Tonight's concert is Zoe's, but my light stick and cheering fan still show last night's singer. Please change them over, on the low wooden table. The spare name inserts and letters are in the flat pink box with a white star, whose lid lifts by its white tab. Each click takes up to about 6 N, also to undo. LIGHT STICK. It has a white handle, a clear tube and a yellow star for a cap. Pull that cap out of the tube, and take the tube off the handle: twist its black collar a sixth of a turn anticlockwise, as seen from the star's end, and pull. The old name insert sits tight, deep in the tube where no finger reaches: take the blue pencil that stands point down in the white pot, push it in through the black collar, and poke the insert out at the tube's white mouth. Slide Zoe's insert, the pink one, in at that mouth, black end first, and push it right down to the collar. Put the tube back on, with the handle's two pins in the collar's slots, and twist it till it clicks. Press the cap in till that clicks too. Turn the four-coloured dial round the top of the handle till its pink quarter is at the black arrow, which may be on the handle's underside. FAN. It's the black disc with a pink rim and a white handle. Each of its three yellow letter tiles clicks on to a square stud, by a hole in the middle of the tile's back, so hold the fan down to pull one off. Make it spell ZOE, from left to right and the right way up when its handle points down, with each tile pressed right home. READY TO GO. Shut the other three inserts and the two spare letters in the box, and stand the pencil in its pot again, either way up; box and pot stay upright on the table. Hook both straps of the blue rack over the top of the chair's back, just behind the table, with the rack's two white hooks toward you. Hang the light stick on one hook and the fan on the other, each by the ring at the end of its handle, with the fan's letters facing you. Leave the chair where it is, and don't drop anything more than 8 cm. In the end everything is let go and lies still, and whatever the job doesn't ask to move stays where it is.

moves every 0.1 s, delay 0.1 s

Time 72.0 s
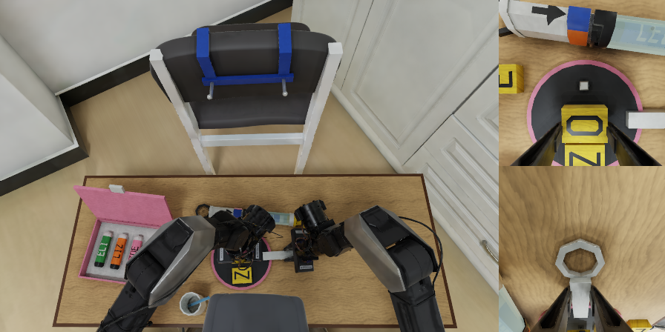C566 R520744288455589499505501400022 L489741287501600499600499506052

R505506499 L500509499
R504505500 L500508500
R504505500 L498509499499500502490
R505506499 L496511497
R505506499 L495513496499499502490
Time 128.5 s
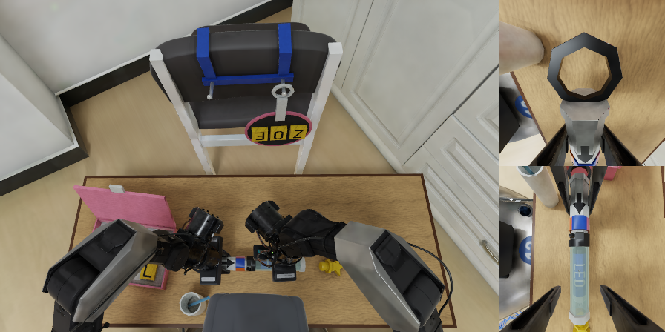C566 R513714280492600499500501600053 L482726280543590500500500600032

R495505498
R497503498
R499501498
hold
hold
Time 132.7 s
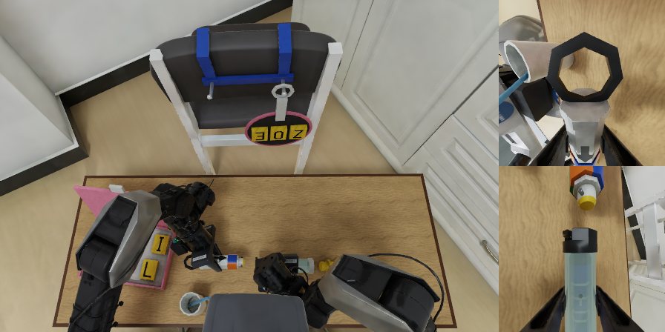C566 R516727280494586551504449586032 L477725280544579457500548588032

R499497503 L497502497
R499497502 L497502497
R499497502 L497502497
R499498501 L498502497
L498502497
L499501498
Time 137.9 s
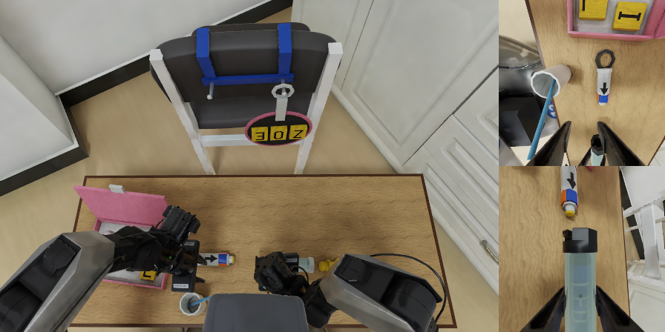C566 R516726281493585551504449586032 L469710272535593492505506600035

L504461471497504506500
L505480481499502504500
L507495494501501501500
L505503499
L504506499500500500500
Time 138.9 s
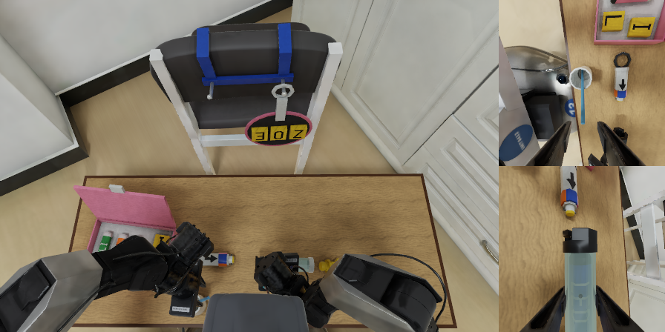C566 R516726281493585551504449586032 L470702260525596487508512599035

hold
L501500502
L501500502
L501500502
L501500501
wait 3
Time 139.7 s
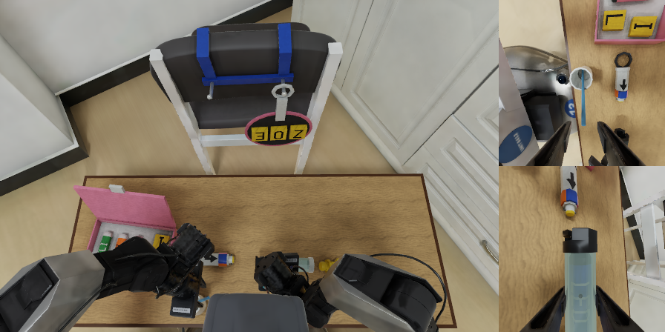C566 R516726281493585551504449586032 L470702260525596487508512599035

hold
L502507498499500501500
L503514496
L503517495
L502516494
L502511496
L501508497
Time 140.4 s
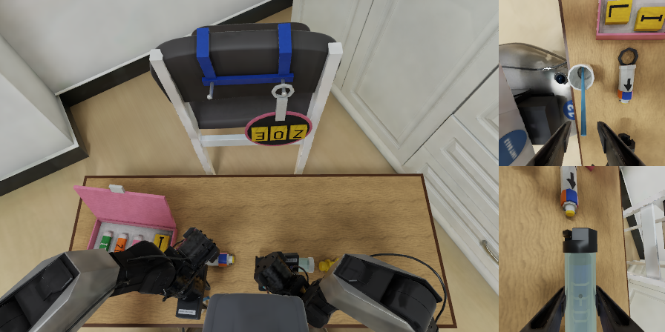C566 R516726281493585551504449586032 L472708259525596487507512599035

L501508498
L501510497
L500507498
L500503499
L500500500500500500465
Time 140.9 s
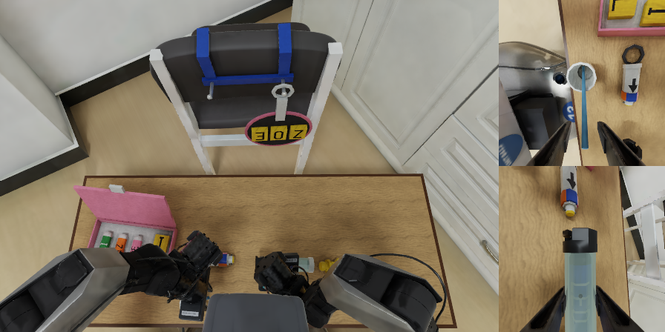C566 R516726281493585551504449586032 L472711258524596486507512599035

L500500500500500500465
L500499500500500500480
L500499500500500500495
L500500500500500500495
L500500500500500500495
L506486502501500499495
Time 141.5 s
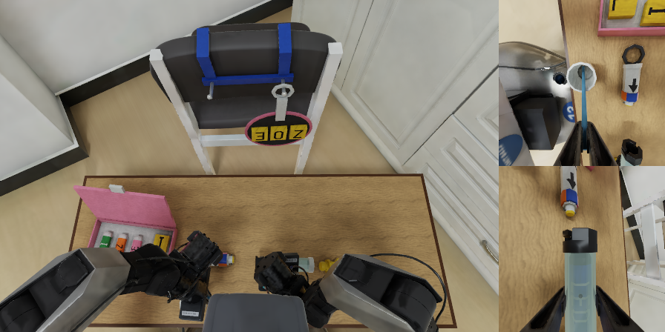C566 R516726281493585551504449586032 L472711258524596486507512599006

L512472504502501498495
L519457507502501497495
L524450510502500497495
L523450509
L522452507501500500495
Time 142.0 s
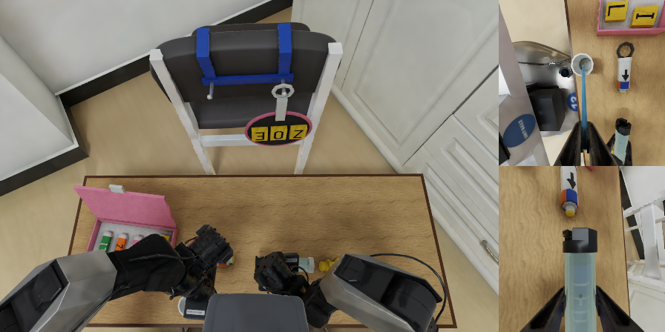C566 R516726281493585551504449586032 L478697259524596485507514599006

L514470504
L508488503
hold
L501500502
L501499502
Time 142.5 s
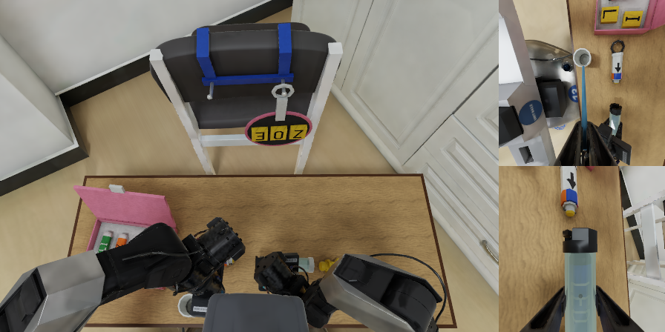C566 R516726281493585551504449586032 L482687260524596486507513599006

L501499502
L501499502
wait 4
R488506507499496500490 L493501506503505500495
R477511514499493500490 L485502513507511500495
R470513519499491500490 L480504515510514501495
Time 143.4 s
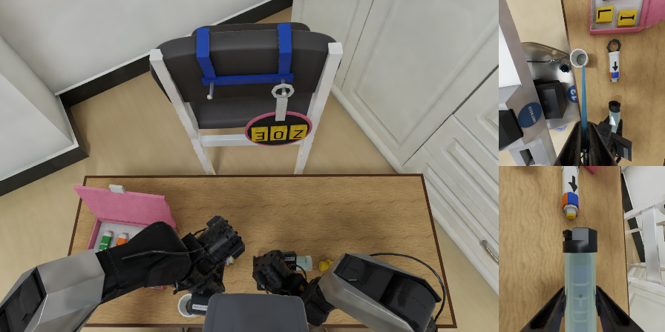C566 R513726283491586551501449586032 L481687261523596487514510599006

R471515517498490499490 L479505514510515501495
R470514518498491500490 L479507510509515502495
R469513518499491500490 L479507510510515502495
R469513519499491500490 L479507509510516502495
R469514518498490500490 L478507508509516501495
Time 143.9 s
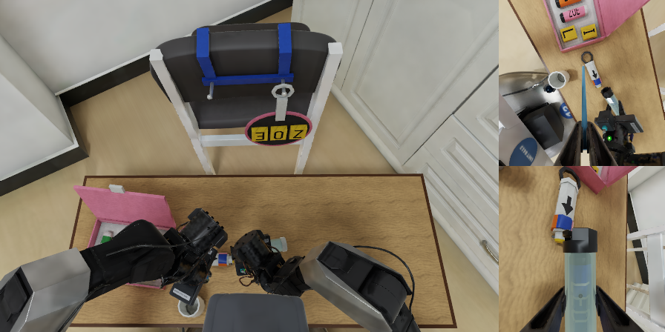C566 R498730292482586547486450586032 L473690269520598499543492590006

R469515518498490500490 L478508508509515501495
R470515518498490500490 L478509507510515502495
R470517517498490500490 L478510506510515502495
R470519517498491500490 L478510505509515502495
R469517517499491500490 L477510505509515502495
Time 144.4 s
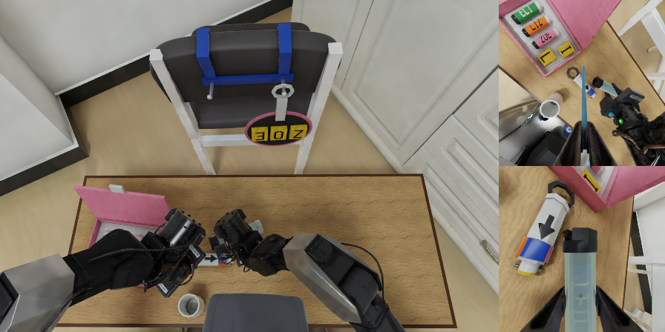C566 R483733302472587541472452583032 L465694274520598510568479570006

R469514518499490500490 L478511504509515502495
R476519514499492501490 L478512503509515502495
R483523512500495501490 L478512502509515501495
R494521504499497500490 L477513502509515501495
R498514499 L476513501509515502495
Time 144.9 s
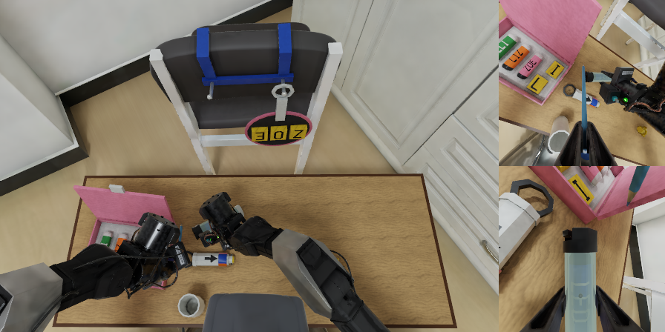C566 R471737310465586538462450578032 L456699278522595521587471541006

R500506499 L476514501508515502495
L477515500508515502495
L476517499508515502495
L477518497507515502495
L476519497507514502495
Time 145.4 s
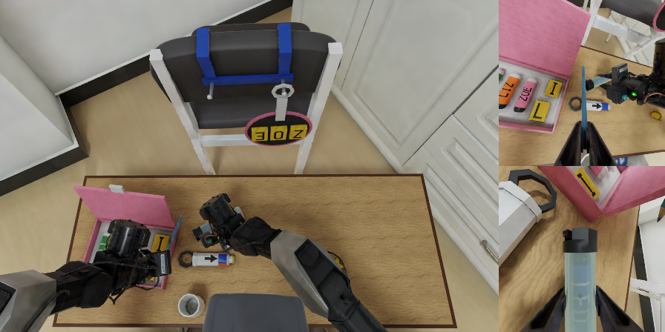C566 R471739310465586536462451579032 L447705280528591530595469506006

L476519497506514502495
L476520495506515502495
L477520495506515502495
L477521493506514501495
L477521494506514501495
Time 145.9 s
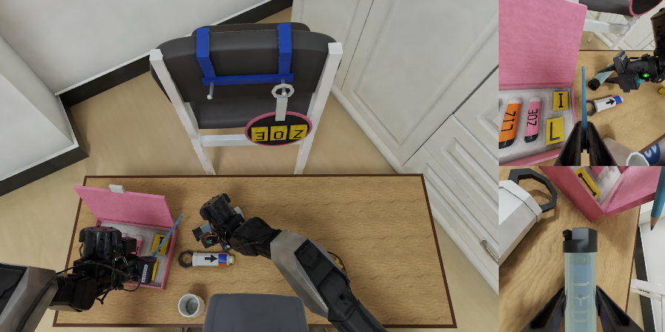C566 R471740310465586536461452579032 L437712282536587535592474471006

L476522492505514501495
L477522491505514500495
L477522491506514500495
L477522491507515501495
L478523489506514500495
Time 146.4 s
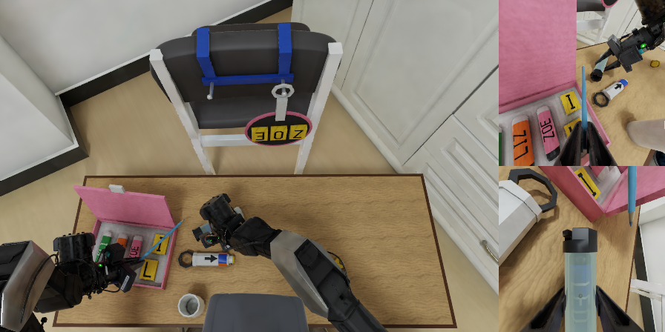C566 R471740310465586536461452579032 L428721282546581536578483440006

L478523488506515500495
L479522490506514500495
L482518493505510500495
L486515494504508500495
L496509500503506499495
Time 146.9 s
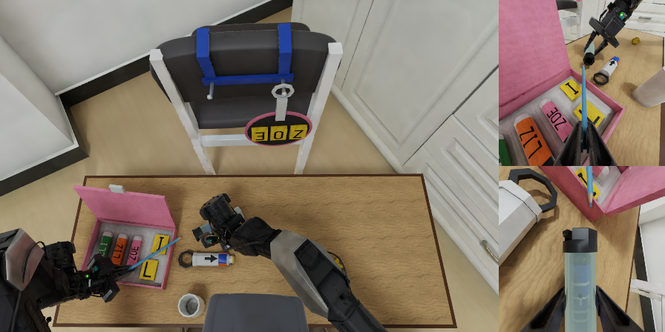C566 R471740310465586536461452579032 L419730277554578533559493420006

L503504505503504499495
L507501506504504500495
L508500506504505500495
L508500504503504500495
L508500505503504500495
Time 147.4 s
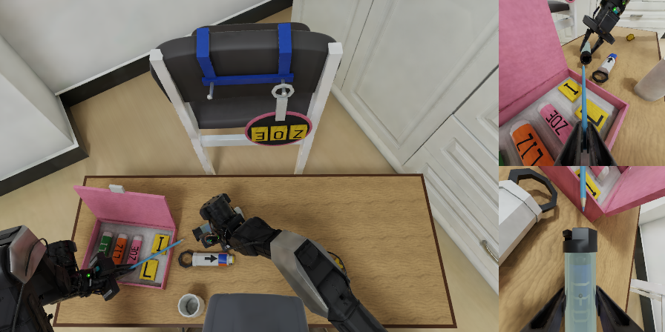C566 R471740310465586536461452579032 L420732279556576533553497416006

L508500506503504500495
L505500504502503500495
L502500503
hold
hold
